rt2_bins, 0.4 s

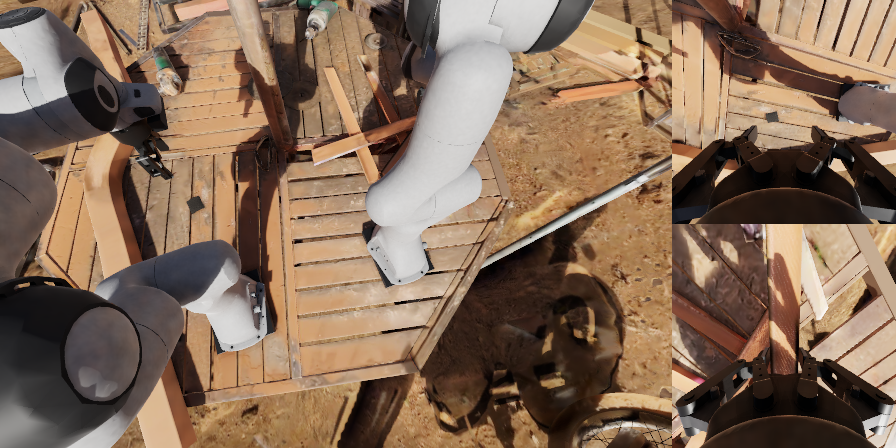R 368 -572 105, 1 -1 -100, -82 -57 0, 44. L 324 269 307, -3 0 -100, -100 0 3, 85. Camera -181 1 864, 33 -12 -94, -35 -94 0

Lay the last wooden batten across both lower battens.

0 204 183 125 127 127 45 242 128 128 128 128 128 128 0
